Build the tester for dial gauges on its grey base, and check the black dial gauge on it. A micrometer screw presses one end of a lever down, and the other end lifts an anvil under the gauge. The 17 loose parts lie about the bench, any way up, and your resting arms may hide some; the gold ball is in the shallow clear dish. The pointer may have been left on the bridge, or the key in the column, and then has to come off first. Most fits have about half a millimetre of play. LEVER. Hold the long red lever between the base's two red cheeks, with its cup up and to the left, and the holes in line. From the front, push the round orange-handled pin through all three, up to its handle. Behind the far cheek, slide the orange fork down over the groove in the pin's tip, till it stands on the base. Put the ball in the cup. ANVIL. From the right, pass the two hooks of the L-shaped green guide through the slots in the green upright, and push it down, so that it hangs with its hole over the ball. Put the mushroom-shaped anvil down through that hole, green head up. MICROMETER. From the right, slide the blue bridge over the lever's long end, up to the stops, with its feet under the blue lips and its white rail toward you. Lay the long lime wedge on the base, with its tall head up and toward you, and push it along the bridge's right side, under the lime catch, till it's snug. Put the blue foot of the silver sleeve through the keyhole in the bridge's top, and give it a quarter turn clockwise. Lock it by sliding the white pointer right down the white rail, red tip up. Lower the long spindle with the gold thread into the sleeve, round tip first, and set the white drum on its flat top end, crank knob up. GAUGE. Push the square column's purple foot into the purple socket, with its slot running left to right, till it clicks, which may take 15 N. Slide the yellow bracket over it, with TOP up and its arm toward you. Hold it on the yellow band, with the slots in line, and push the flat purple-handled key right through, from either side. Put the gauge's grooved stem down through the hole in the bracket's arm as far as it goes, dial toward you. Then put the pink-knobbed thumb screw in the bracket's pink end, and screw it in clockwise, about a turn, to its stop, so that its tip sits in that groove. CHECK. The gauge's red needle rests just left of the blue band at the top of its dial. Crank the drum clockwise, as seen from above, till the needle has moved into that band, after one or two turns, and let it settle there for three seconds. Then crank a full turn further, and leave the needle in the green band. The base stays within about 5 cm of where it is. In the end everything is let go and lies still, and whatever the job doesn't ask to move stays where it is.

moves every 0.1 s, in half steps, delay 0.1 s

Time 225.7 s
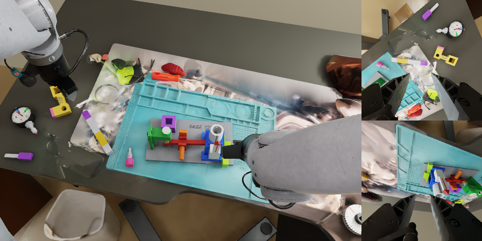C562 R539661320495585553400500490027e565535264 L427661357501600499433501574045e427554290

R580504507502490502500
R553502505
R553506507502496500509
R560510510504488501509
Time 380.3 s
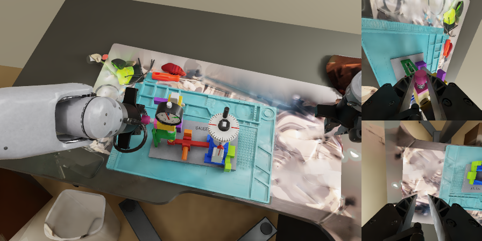C562 R591661326501600501401501517022e608562258 L479667341536581547515446583021e400573275

L501502494535500493490e481526480
L501504494533500493490e488524489
L501504494535500493490
L501504494535500493490
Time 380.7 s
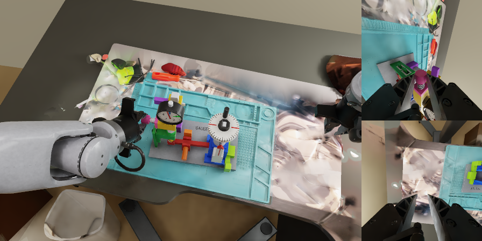C562 R591661326501600501401501517022e608562258 L480666341539563567512424564021e397578273

L501504494535500493490
L501504494535500493490
L503504495535500493490e526526541
L504504497536502495490e533528550
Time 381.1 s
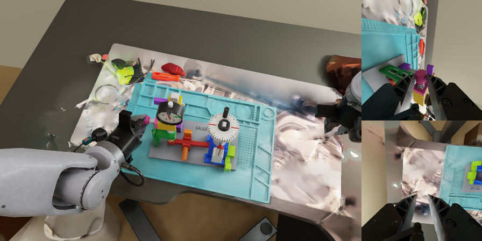C562 R591661326501600501401501517022e608562258 L479665341541540582507409542021e398585276

L506504497538502497490
L504504497538502495490
L505504495537502493490
L503504495537502493490e537560531
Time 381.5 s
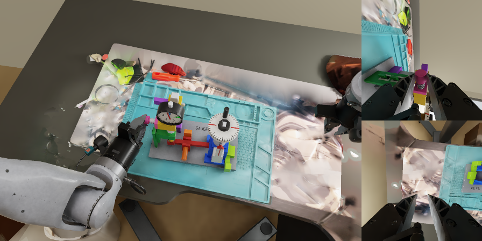C562 R591661326501600501401501517022e608562258 L479665341542515589503401515021e404594283

L504504497537500493490e536564525
L506502499538502495490
L506502497538500495490
L504502497538500495490
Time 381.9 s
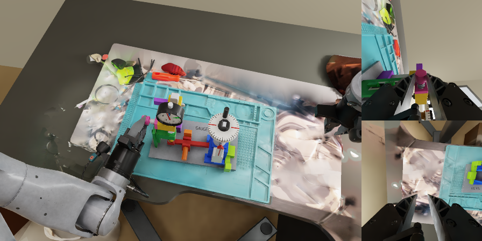C562 R591661326501600501401501517022e608562258 L480664341542488590499401487021e409607286

L504502497537500493490e498588456
L498502500524500495490
L496504501506498499490
hold
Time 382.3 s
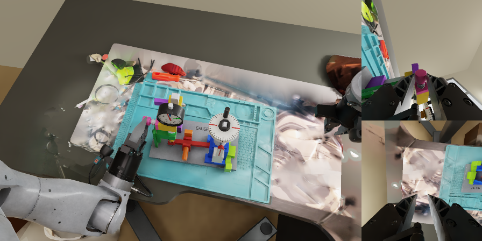C562 R591661326501600501401501517022e608562258 L480664340542472586496405470021e410618282

hold
hold
hold
L500500500500500500514
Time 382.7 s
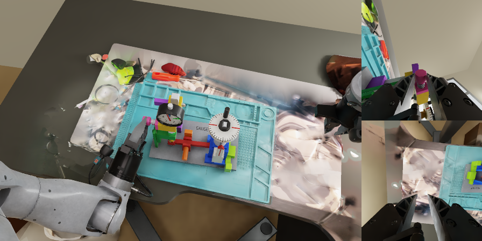C562 R591661326501600501401501517022e608562258 L480665340542472586496404471021e410618282

L500500500500500500510
L500500500500500500508
hold
hold
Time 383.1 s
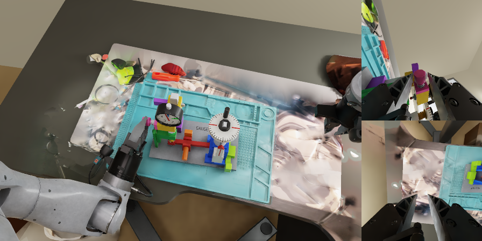C562 R591661326501600501401501517022e608562258 L480664341542472586496404471030e410617281

hold
L498502498484500502500
L498502498468500502500
L495496497462500503500
L498494498460500505500
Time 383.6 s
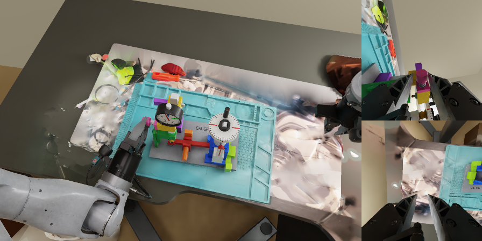C562 R591661326501600501401501517022e608562258 L480666340542490590499401490030e406610281

L498494500462500505500e478424503
L498492500462500505500e485422506
L502492500463502507500
L500492502462500505500
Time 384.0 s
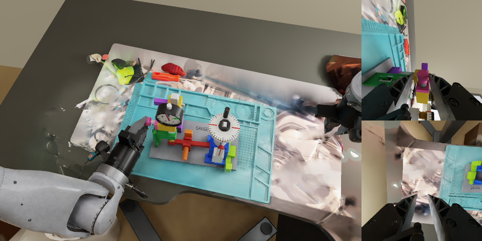C562 R591661326501600501401501517022e608562258 L480667340542519589504402519031e401597279

L498492502462500505500
L498492502462500505500e492432489
L498492502464498505500e499430496
L503490504465500507500
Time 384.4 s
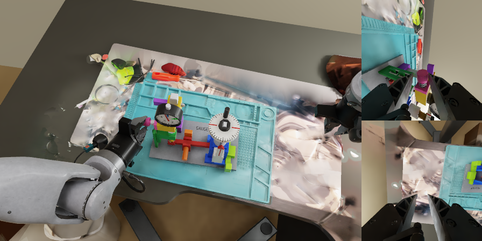C562 R591661326501600501401501517022e608562258 L479667340540545579507412547031e398585275

L503492504463502507500
L501490504464500505500
L499490504464500505500
L501492504465500507500
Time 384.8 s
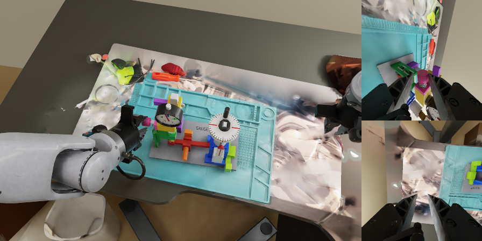C562 R591661326501600501401501517022e608562258 L479668339538568562511430570031e398576274

L501492508465500507500
L501492508465500507500
L501492508463500507500
L501494508463502507500
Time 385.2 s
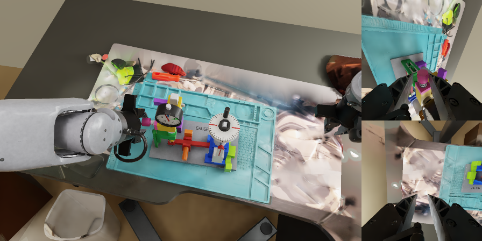C562 R591661326501600501401501517022e608562258 L479668338534585540514453587031e403569277

L499494508465502507500
L499496508465500507500
L499498508463500507500e556472541
L499500508463500509500e561478544
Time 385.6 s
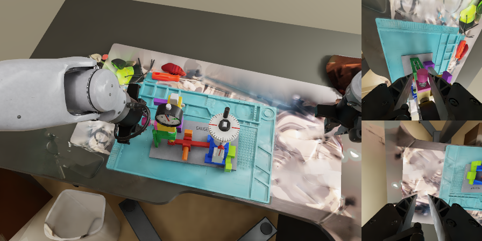C562 R591661326501600501401501517022e608562258 L480667337531594514516481597031e411563284

L497500508465500509500
L501500506463500507500
L501500506463500507500
L501502506463500507500
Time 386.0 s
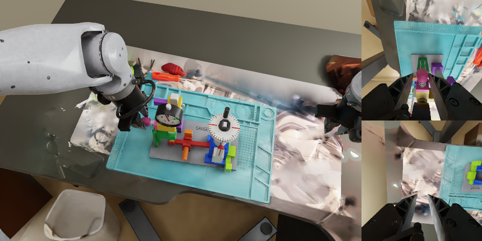C562 R591661326501600501401501517022e608562258 L479667337525596486517510598031e423563293

L501502506463500507500
L501504506463500509500
L501504504463500509500
L501504504463500507500
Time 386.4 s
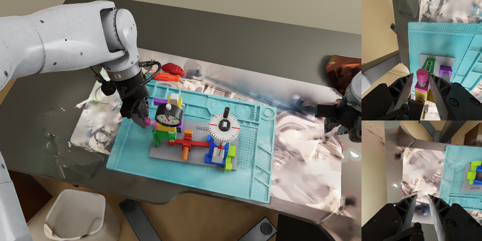C562 R591661326501600501401501517022e608562258 L479666337520589460516538591031e435568301

L501506506478500503469
L501508506494500503469e525512509
L500502502500500500478e510496501
L500502502502500502478
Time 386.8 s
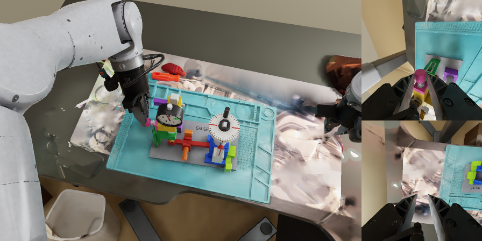C562 R591661326501600501401501517022e608562258 L479667337519585451515547587023e442574304

L500502502502500500478
hold
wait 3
L502500502516500498490
L503500504532500496490
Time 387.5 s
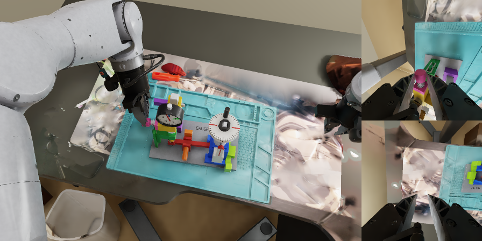C562 R591661326501600501401501517022e608562258 L479667337519587454516543589023e440571303

L503498504539498493490
L500496500539500493490
L500496498537500493490
L499496496537500493490
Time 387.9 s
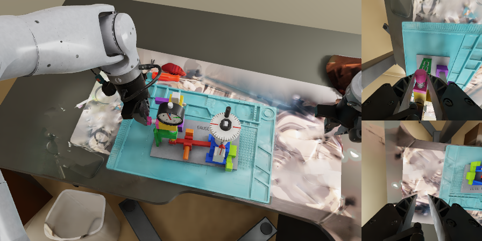C562 R591661326501600501401501517022e608562258 L480667339523595481517515597023e429562296

L499496494537500493490
L499496494537500493490e454476458
L499496494535500493490e458482459
L499498494535500493490
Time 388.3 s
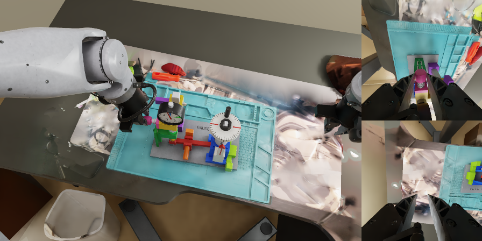C562 R591661326501600501401501517022e608562258 L480667339528596508517486598023e419558288

L499498494537498493490
L499498494537498493490
L501498492535500493490
L501500492535500493490
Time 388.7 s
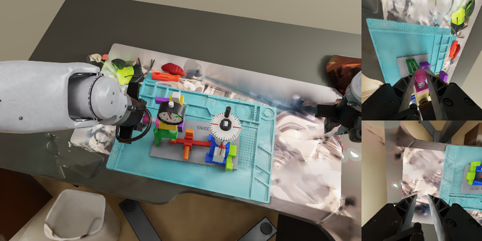C562 R591661326501600501401501517022e608562258 L480666340532588535515459590023e410560281

L501500492535500493490
L501500492535500493490
L501502492535500493490
L503504490533500491490
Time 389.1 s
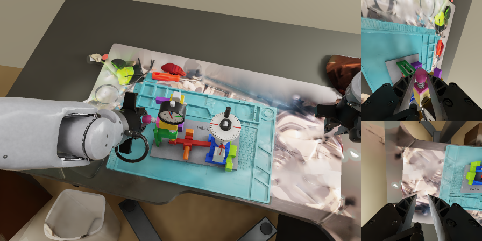C562 R591661326501600501401501517022e608562258 L480666341535573558513434574023e405566278

L503504490533500491490
L503504492535500493490
L503504492535500493490e503544520
L505504491535500493490
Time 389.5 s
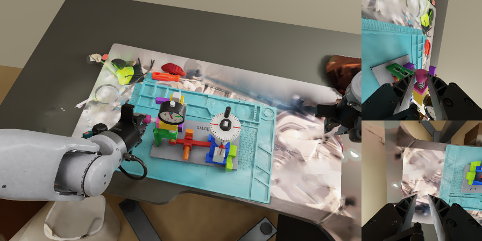C562 R591661326501600501401501517022e608562258 L480665340538553576509416554023e403575280

L505506491535502493490
L505506493535502493490
L505506493535502493490
L505506493535502493490
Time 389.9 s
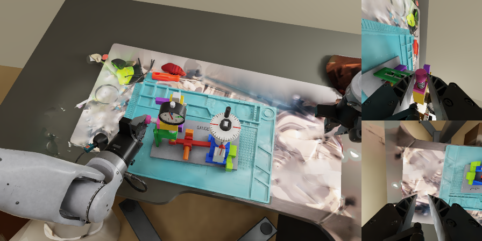C562 R591661326501600501401501517022e608562258 L480665340540528587505404528023e405586284

L505506495535500493490
L505506495535500493490
L505506495535502493490
L505504495538502495490
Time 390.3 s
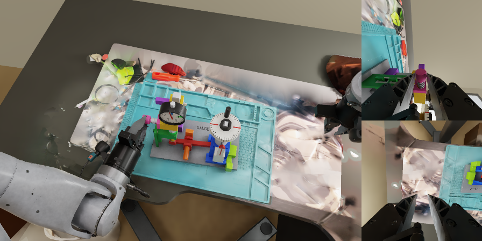C562 R591661326501600501401501517022e608562258 L480664340540502591500400501023e408601287

L505504495538502495490
L508504497537502493490e499588464
L506504497522500495490
L498506498
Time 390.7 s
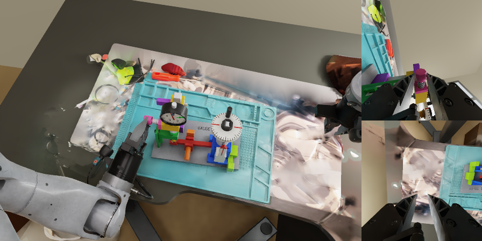C562 R591661326501600501401501517022e608562258 L481665339541479589497403478023e411613285

hold
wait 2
L500500502
L504500501
L506500499
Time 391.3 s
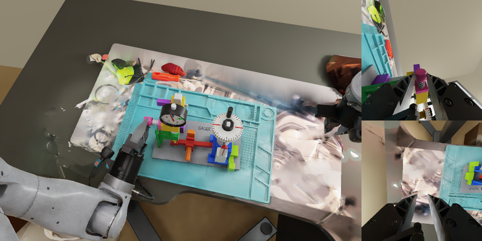C562 R591661326501600501401501517022e608562258 L481665339540479589497402478023e410615283

L508500499
L508500499
L510500499e495506493
L508500499e495506491
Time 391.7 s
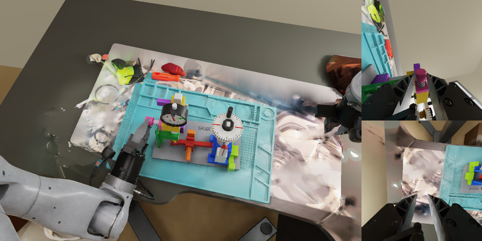C562 R591661326501600501401501517022e608562258 L482665339540478589497403478023e411616283

L500500500
hold
hold
hold
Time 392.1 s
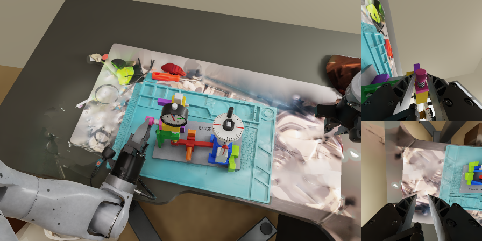C562 R591661326501600501401501517022e608562258 L482665339540478589497403478023e409614282

hold
L500502500484498502490
L498504498468498504490
L497502496462498505490
L497502496462500505490
L498500498460500505490
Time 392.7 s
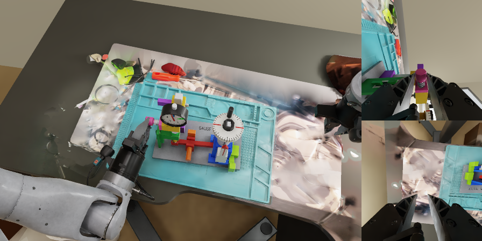C562 R591661326501600501401501517022e608562258 L481665339540502592500400502023e405606281

L498500498460500505490e486426504
L498500498462500505490e491424505
L502498500465502507490
L500498500463500507490
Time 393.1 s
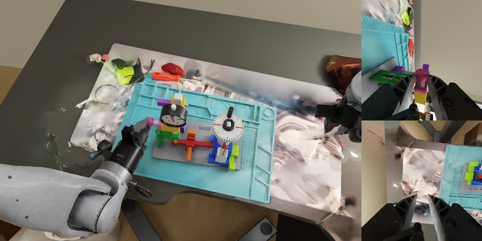C562 R591661326501600501401501517022e608562258 L481666339539528587504404529023e401593279

L498498498460500505490
L498498498462500505490e492442485
L498498500462498505490e499446490
L500498500463500507490
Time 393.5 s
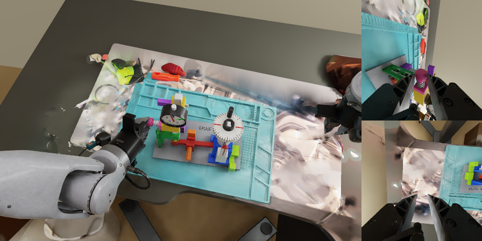C562 R591661326501600501401501517022e608562258 L481666339537553576508417555023e398582276

L500498500462500505490
L498498500464500505490
L498498500465500507490
L498498500463500507490
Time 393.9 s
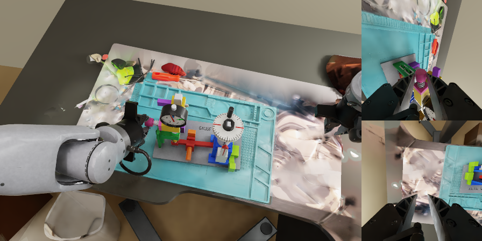C562 R591661326501600501401501517022e608562258 L481667338535573558511435575023e399575275

L500498502463502507490
L500498502478502503490
L501498504
hold
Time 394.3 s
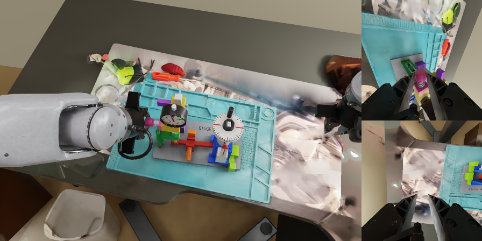C562 R591661326501600501401501517022e608562258 L481666338534583545513449585023e402570277

hold
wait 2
L502500500
L504500499
L506500499
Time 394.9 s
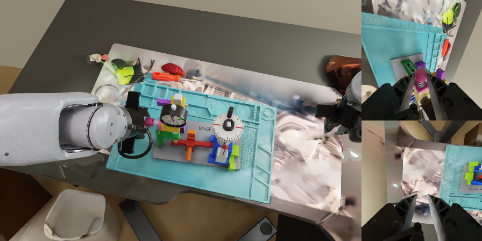C562 R591661326501600501401501517022e608562258 L481667338533583545513449585023e402570277

L506498499
L506500499
L508500499500498500490
L500500500
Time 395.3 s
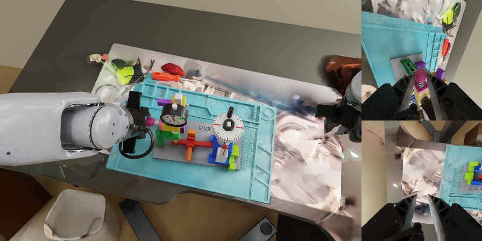C562 R591661326501600501401501517022e608562258 L482666339533583545512449585023e402570278

L500500500
hold
hold
hold
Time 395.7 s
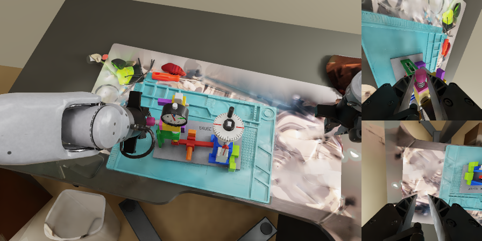C562 R591661326501600501401501517022e608562258 L482666339533583545512449585023e402570278

L500498500500498502490
L498498498
hold
hold
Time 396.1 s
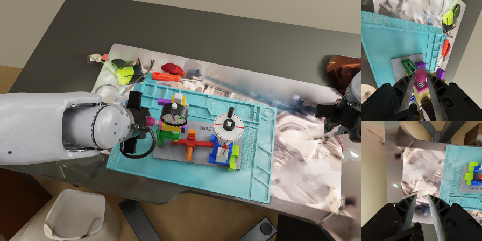C562 R591661326501600501401501517022e608562258 L482666339532583545512449585023e403570278

hold
hold
L502500500
L504500499
L506500499
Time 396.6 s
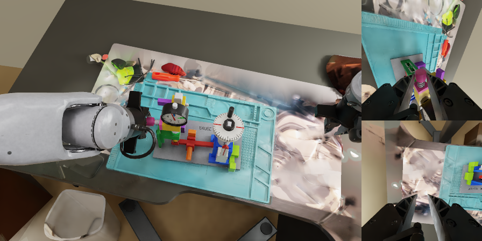C562 R591661326501600501401501517022e608562258 L482666339532583545512449585023e403570278

L506500499
L506500499
L504498499
L500500500
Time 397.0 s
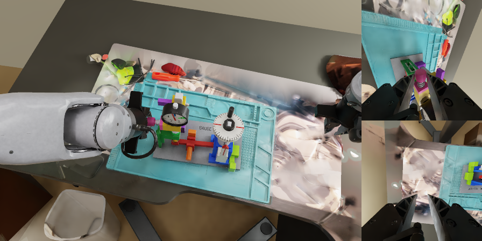C562 R591661326501600501401501517022e608562258 L482666339531583546512449585023e403570278

hold
hold
hold
hold
L502498500510498499490
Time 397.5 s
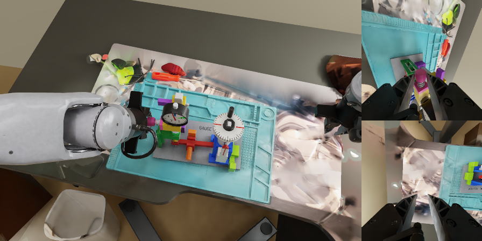C562 R591661326501600501401501517022e608562258 L482666339532583546512449585023e403570278

L502498500520498497490
L503500495522498497490
L503500495522500497490
L503500495524500497490
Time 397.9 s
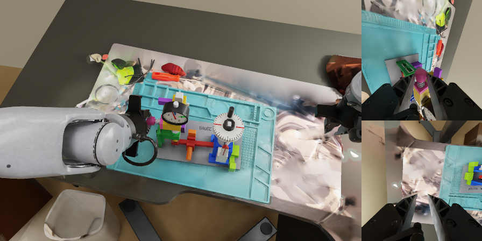C562 R591661326501600501401501517022e608562258 L482666339532575558510436576023e401573277

L503502495524500497490
L505502495522502497490
L503502495522502497490
L503500495524500497490
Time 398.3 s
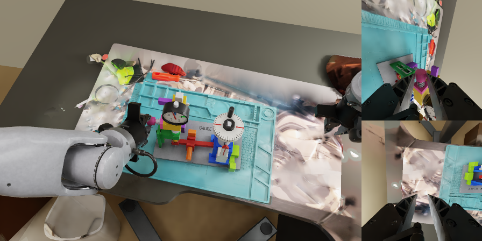C562 R591661326501600501401501517022e608562258 L483666339534563570509424564023e400578278

L503502495524500497490
L505502495522502497490
L506500497522502497490
L504500499524500497490
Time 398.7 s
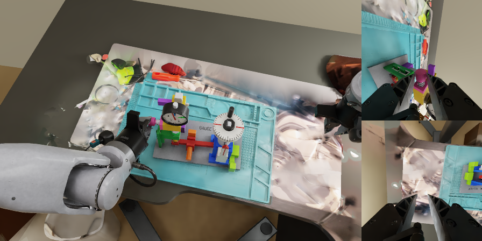C562 R591661326501600501401501517022e608562258 L483665339535549580507414550023e401583280

L506500497524500497490
L506502497524502497490
L506500497524502497490
L504500497524502497490
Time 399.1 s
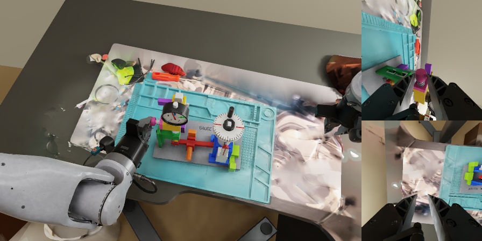C562 R591661326501600501401501517022e608562258 L483665339536534587505406534023e403590283

L506500497524502497490
L506500499524500497490e523534523
L506500499524500497490e523536521
L508500499524502497490
